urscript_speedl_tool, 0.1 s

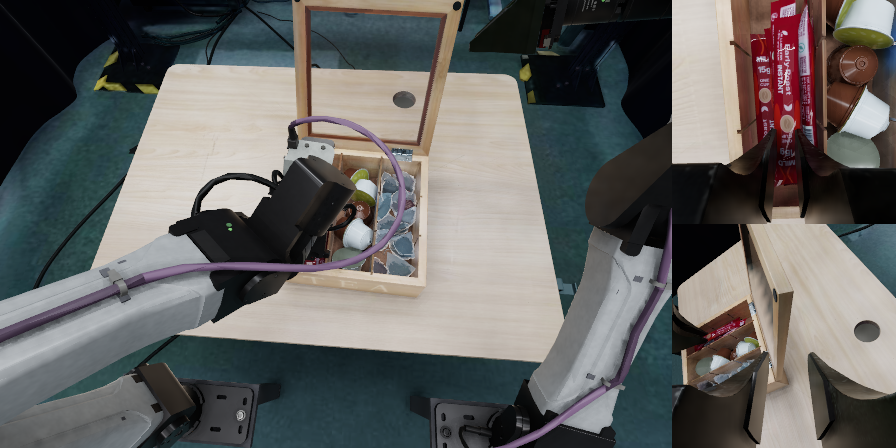R 191 321 423, -90 29 32, 42 38 82, 35. L -55 484 212, 10 74 67, 99 2 -17, 16. Camera 560, -3 91 41, 100 3 0

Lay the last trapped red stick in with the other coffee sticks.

speedl(in_tool([0.006, 0.001, -0.003, 0.00, 0.00, 0.00]), a=5) # right
rq_move(150) # right
speedl(in_tool([0.001, -0.007, 0.006, 0.03, 0.04, -0.02]), a=5) # left
rq_move(255) # left
